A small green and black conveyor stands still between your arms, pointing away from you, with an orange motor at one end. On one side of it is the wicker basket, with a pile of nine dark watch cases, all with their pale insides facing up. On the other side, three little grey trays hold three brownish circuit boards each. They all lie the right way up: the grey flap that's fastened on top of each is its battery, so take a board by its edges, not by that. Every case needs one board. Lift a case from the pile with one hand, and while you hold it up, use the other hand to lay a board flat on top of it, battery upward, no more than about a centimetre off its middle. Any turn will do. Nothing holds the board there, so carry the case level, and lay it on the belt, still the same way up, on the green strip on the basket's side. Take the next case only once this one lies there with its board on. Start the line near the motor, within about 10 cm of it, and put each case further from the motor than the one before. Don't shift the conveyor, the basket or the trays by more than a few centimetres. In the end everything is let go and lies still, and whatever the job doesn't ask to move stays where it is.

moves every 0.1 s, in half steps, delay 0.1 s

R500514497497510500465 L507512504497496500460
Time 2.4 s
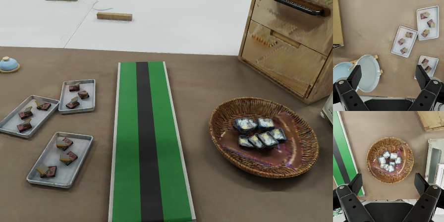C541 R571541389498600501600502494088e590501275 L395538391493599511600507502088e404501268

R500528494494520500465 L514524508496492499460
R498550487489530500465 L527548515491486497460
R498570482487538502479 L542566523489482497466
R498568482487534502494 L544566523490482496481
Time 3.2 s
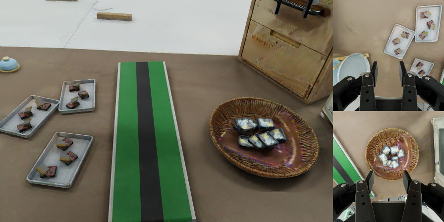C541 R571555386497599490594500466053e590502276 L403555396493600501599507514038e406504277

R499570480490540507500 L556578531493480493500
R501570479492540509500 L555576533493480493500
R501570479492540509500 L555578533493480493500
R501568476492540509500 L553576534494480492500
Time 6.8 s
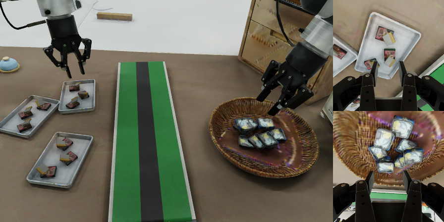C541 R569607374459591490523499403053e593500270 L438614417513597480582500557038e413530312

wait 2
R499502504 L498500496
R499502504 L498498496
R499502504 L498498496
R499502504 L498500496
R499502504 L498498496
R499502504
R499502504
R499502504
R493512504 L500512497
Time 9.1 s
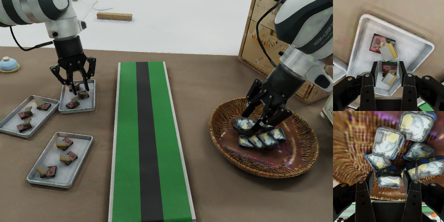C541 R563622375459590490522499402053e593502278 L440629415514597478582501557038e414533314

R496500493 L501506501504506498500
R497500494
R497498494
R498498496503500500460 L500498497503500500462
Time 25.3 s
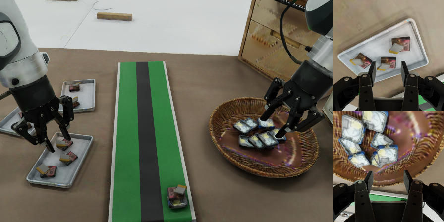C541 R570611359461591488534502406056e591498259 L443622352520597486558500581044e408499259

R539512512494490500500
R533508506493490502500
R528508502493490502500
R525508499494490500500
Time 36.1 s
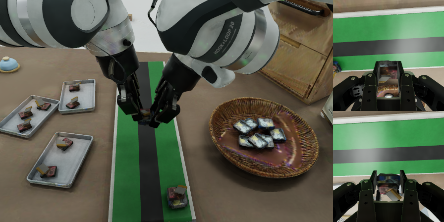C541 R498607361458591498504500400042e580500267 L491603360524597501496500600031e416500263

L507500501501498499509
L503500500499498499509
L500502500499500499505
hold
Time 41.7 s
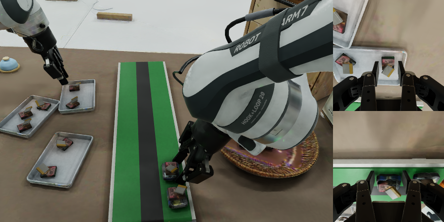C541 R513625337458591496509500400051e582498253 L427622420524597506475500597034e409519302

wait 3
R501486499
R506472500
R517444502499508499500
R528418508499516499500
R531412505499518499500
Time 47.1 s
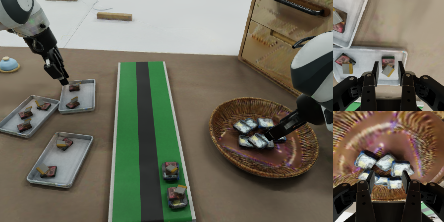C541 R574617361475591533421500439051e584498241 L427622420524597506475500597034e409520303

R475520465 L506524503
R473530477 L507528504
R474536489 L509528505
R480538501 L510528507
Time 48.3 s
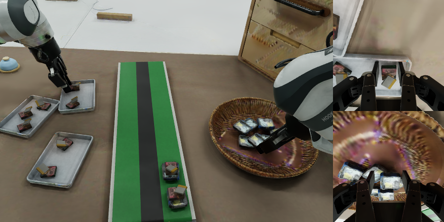C541 R569625358475591533420500439050e584497246 L428629420523597506475500597034e410522305

R496506504 L507502504
R500504503 L506502503
L503502503
R503498500500500500460 L501502501500500500466
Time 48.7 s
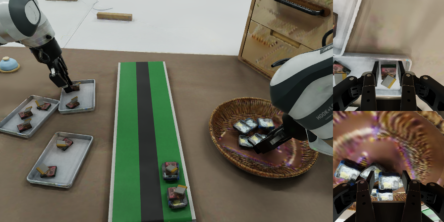C541 R569626359475591533421500439050e585497248 L429630421524597506475500597034e410522305

R503496500501500501460 L500500503500500500466
R501498499500500500460 L500500503501500501466
R500498497500500500464 L500498503501500501475
R500498497500500500464 L499498501500500500475
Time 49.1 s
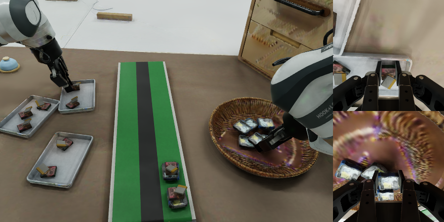C541 R569626359474591533421500439036e585497248 L429630421524597507475499597025e410522305

R500498497500500500464 L499500499500500500475
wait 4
R500484497 L497486500
R500470497 L499470499
R494438497500494500490 L499434499500502500490
R487412496497486500490 L501398496
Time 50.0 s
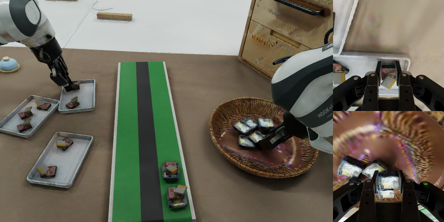C541 R569624360475590534421501438036e585497246 L429629422524597508475499597025e410522305

R472410498496480502490 L507382484497506500490
R460420498496478502490 L509378473496506502490
R453438500497478500490 L512388464494506503490
R443462501496476499490 L524410448493506504490
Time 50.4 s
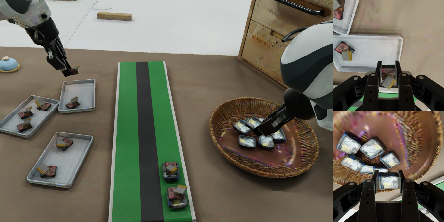C541 R563610361470590532429501430036e584498237 L431611422526596509478497597025e410517300

R432478505494474497490 L535428437494506506490
R427488505494472497490 L541440428494504506490
R422498509494472497490 L547460415493504507490
R420506512493470499490 L548474405493502507490
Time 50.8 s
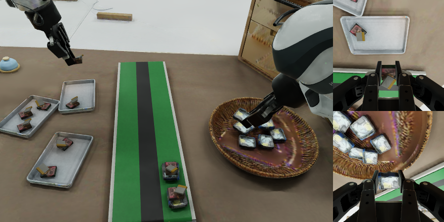C541 R553606361467590529438502422036e584498237 L439602417527596508482497598025e411513294

R420510515493470499490 L548484400495502509490
R420512518493470499490 L551490397495502509490
R420512518493470499490 L551492400497500509490
R420512518493470499490 L550492404499500507490
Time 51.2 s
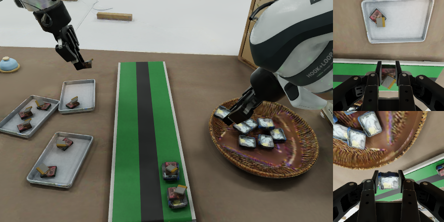C541 R541605363464590524449502414036e583498242 L449600405528596504486500599025e413509287

R417512518493468499490 L548492405500500508490
R417512518494468500490 L548492405500500508490
R417512518494470500490 L549492408502500507490
R417512518494470500490 L550492410502500507490
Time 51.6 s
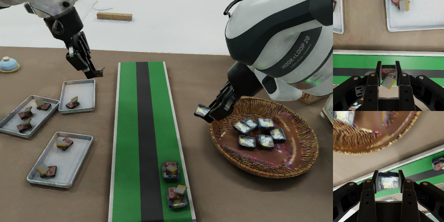C541 R529606365461590519461502408036e583497250 L459599394528596502489501599025e414505279

R416512516493470499490 L549494411503500508490
R416510516493470499490 L549494411503500508490
R416510516493468499490 L552494414503500508490
R417510518494470500490 L550494418503500508490
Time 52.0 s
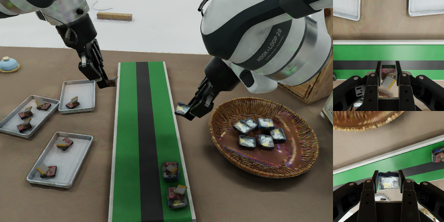C541 R518606367459590513475502403036e582498258 L469599382528596502491501600025e414503272

R424512516494472500490 L545494427503500508490
R442512514494478500490 L530494443503500508490
R448512511493478499490 L523496456503500508490
R452510510494478497490 L519496466503498508490
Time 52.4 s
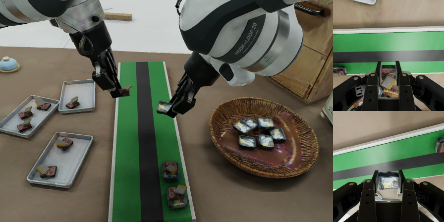C541 R508606369458590508485502401036e582499265 L478599374528596501494501600025e415501268

R455508510496478499490 L518498473503498508490
R459508508494480500490 L518498475503498508490
R466510507494484500490 L514498480504498507490
R473510505493486499490 L508498483504498507490
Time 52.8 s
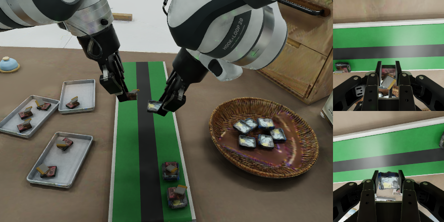C541 R502606370457590505494502400036e581501270 L482599371527596500496501600025e415501267

R476510505494486497490 L505498486504498507490
R476508502496486499490 L505498489502498507490
R476508502496484499490 L508498491502498507490
R477508501496484499490 L508498494502498507490
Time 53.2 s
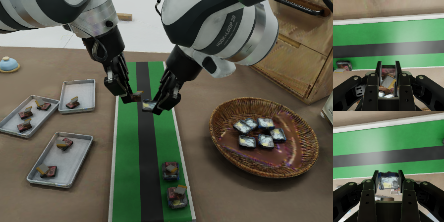C541 R499606370457590503499502400036e581502273 L484599370528596500497501600025e416501267

R484510502494488497490 L506498494502496507490
R490510502493492499490 L501498499502496507490
R494510500494494500490 L500498500503496508490
R496508499496494499490 L497498500503496508490
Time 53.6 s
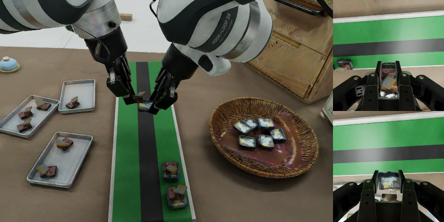C541 R498606371457590501502502400036e581502275 L485599369528596500497501600025e416501266

R499508499496496499490 L497498500502496507490
R499506499496496499490 L497498500503496506490
R499506499 L499498501503496506490
R500506500
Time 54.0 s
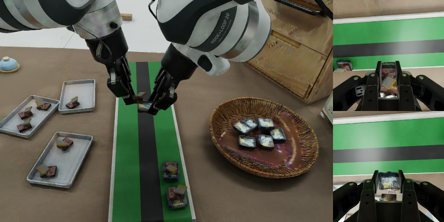C541 R497607370458591499504501400036e581503276 L485599370525597501496500600025e416501266

hold
hold
L497496500
L497496500
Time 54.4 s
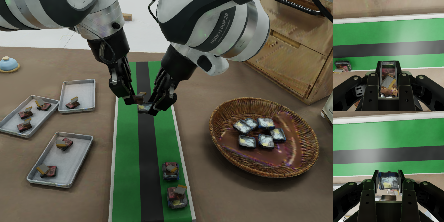C541 R497607371458591498504500400036e581503277 L485599370524597502495499600025e416501266

hold
hold
hold
hold
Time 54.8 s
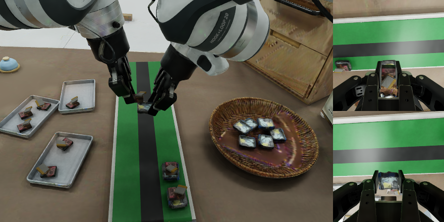C541 R497607371458591498505500400036e581503277 L485598370524597502495499600025e416501266

hold
L508504500
L521506501
L530516501
L537526502
L534530505
L526532508
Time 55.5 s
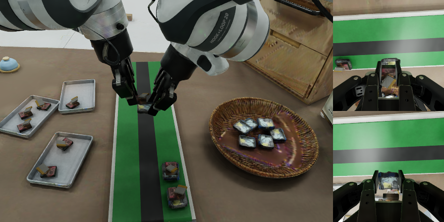C541 R497607371458591498505500400036e581503277 L488600369524597502495499600025e416501267

L517526508
L513518510
L512512508
L512510508
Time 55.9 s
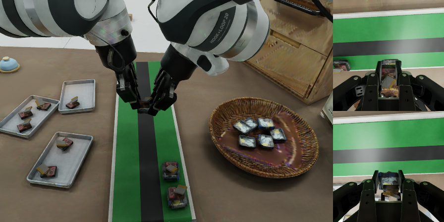C541 R497607371458591498505500400036e581503277 L489602369524597502495499600025e417502268

L510508507
L511508505
L511508505499500499514
L509506505499500499509
L506504506499500499509
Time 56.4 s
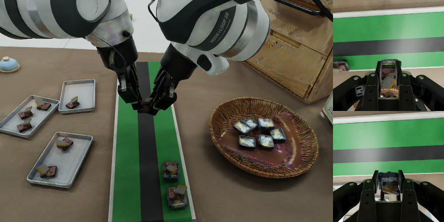C541 R497607371458591498505500400036e581503277 L490603369524597502495499600029e418502269

L503500503
hold
hold
hold
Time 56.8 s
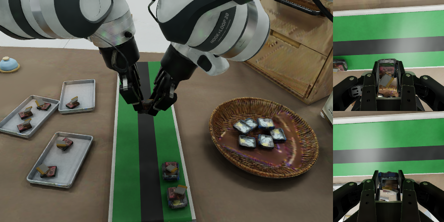C541 R497607370458591498504500400036e581503276 L490603370524597502495499600034e418502270

hold
L498498496
L498498496
L498498496
L490488496
L480476495
R507500493 L453468497500506500500
R514500483 L425462498500514500500
R516500480500498500490 L419466495499516501500
R526500464 L408480495497522500510
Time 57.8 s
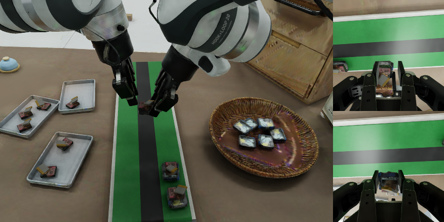C541 R499608369459591498504500400036e581502275 L484599372524597502498498600034e416502268

R534500450500496503490 L405494493499528499510
R544500437500494503490 L401506491497532497510
R548508429500492503490 L396514490497534497500
R549516428500492503490 L396516490497534497500
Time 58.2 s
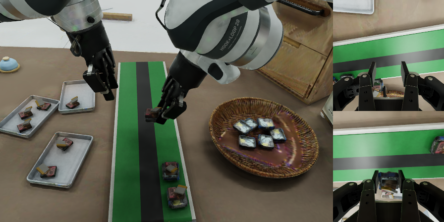C541 R504609362459591497505499400036e581500268 L470599374524597499510499599044e414501267

R549524428502492504490 L399516490499534499500
R538536442503492503490 L401516491499534499500
R529544461503494503490 L402514490497534497500
R518550475504494504490 L402516493497534497500
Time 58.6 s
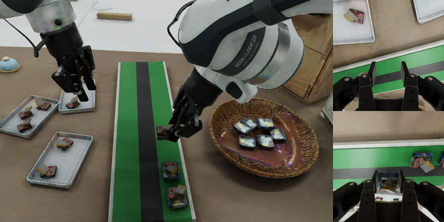C541 R511614352460591494508497400036e582499261 L455602376523597495525499597044e411501268

R507548493504496504490 L402516495497534497500
R499546501504498504490 L404520497497536497500
R492542509506498506490 L405522498497536497500
R485534510506498506490 L404526500499536499500
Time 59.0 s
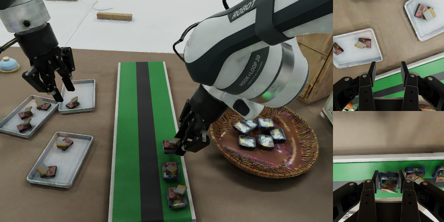C541 R514621350460592495508498400036e581499261 L441604377522597492539499592044e409501269

R481530512506496506490 L402526504497536500500
R479524510503496506490 L401526505497536500500
R479516510503498506490 L403530507496536502500
R478510512504498507490 L403534510497536503500
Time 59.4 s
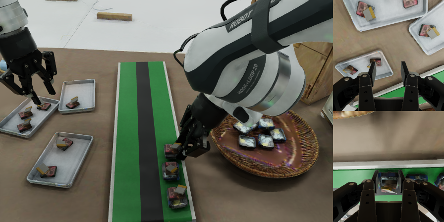C541 R515624350460592494508497400036e581499264 L427608378522597489552498585044e407502272

R478506512506498506490 L404538511497536503500
R478504512506498506490 L411550509496538502500
R479504510504498504490 L415560508496540502500
R482504508 L431558506496536502500
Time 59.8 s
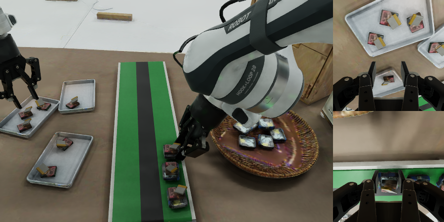C541 R513624350459591496508499400036e581499264 L414614379519597486565498576044e406504277

R486504506 L445552506496534502500
R490500507 L456546508499534501500
R492500506500498503514 L470530508499526501500
R496500504500498503509 L479516508501518501500
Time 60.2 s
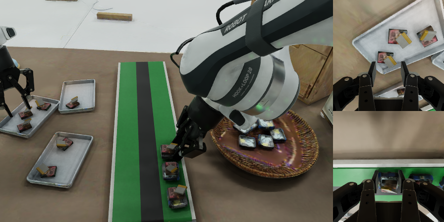C541 R512625351459591496509500400036e581500266 L408621379517597482574499567044e405506282

R497500503500500500509 L483508506501512501500
R501500501500500500506 L485502505501510501500
L485502505501508501500
L483502503501508501500
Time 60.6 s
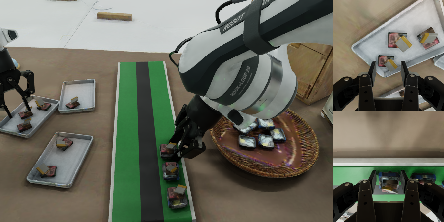C541 R511625351458591496510500400045e581500266 L408622380517597482576499565044e405506283

R504498498 L487504502
R504498498 L493504502
R504498498 L499504501
R504498498
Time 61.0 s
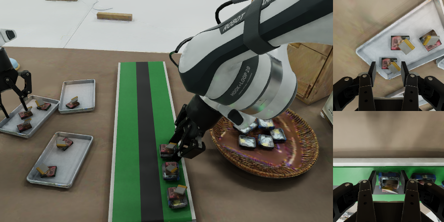C541 R511625351458591496510500400045e581500267 L406622380516597482578499563044e405506283

R504498498
R504498498
R504484498
R507470498
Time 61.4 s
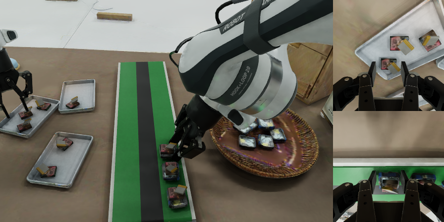C541 R511625352458591496510500400045e581500266 L406622380516597482578499563044e405506284

R520444502500494500511
R531422505499488499511
R537422505496486499511
R556432514497482497500
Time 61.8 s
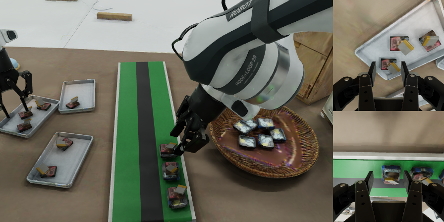C541 R513618353457590496512501401055e582499263 L406622380516597482578499563044e405506284

R571448521497476497500
R584460528497472497500
R591474534494472497500
R593486539494470497500
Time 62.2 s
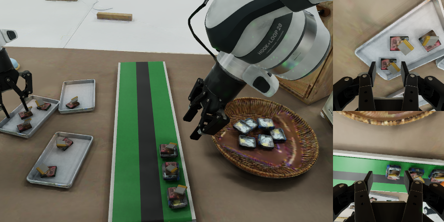C541 R524609358459591492523502403056e584498261 L406622380516597482578499563044e405506284

R592496540493470499500
R563504529494478500500
R562508531494478500500
R566510532493474499500
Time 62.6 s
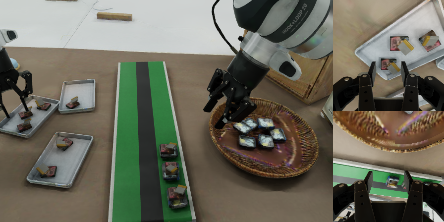C541 R535608363460591489533503406056e586499264 L406622380516597482578499563044e405506284

R579508539493472499500
R563506532493478499500
R566510535493478499500
R569516535493474499500
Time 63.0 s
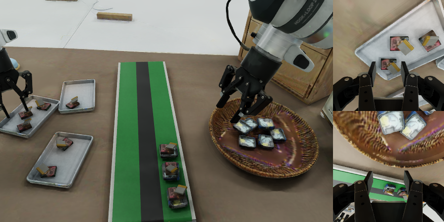C541 R545609369462591484544503410056e589500271 L406622380516597482578499563044e405506284

R576518539493472499500
R563518532493478499500
R557524530493480499500
R549530524493480499500
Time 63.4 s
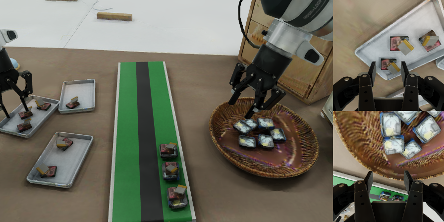C541 R555610374464591480553502415056e591502277 L406622380516597482578499563044e405506284

R544530520493480499500
R541528517493480499500
R537524513493482499500
R531520510494486497500
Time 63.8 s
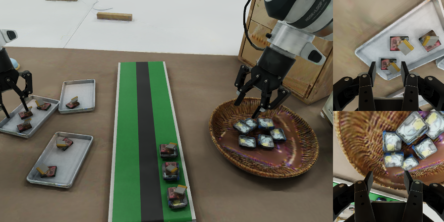C541 R560614377466591477560502420056e593504282 L406622380516597482578499563044e405506284

R527520506494488497500
R524520504494488497500
R524520501494486497500
R526520502494486497500
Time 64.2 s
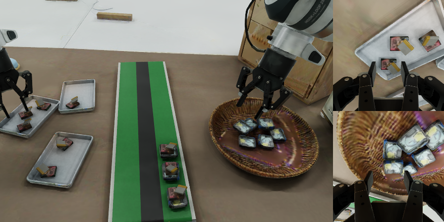C541 R562616378467591476563502423056e594506285 L406622380516597482578499563044e405506284

R524520501494486497500
R521516501493490499500
R518512498493492499500
R517508497494494497500
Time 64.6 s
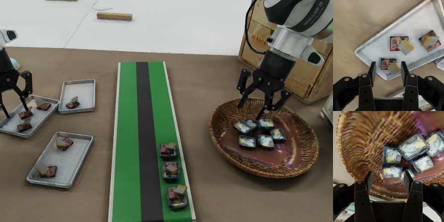C541 R563618379468591474567503425056e595507287 L406622380516597482578499563044e405506284

R515506495494496497500
R514506494494496497500
R514506494494496497500
R511506497494498497500
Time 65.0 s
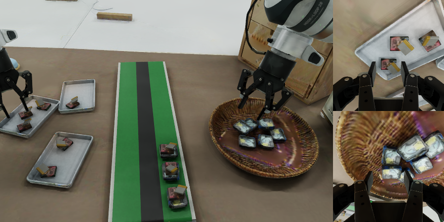C541 R563618379468591473567502426056e595507288 L406622380516597482578499563044e405506284

R507506498
R503504500
hold
hold
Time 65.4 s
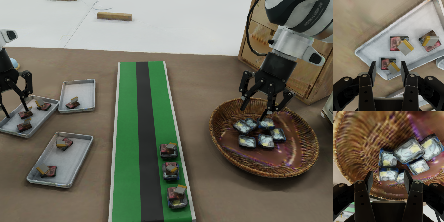C541 R565619379469591471568500427056e595508289 L406622380516597482578499563044e405506284

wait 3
R494508494 L501510496
R491518492 L503520494
R487532488 L505534491
R484546485 L507544493
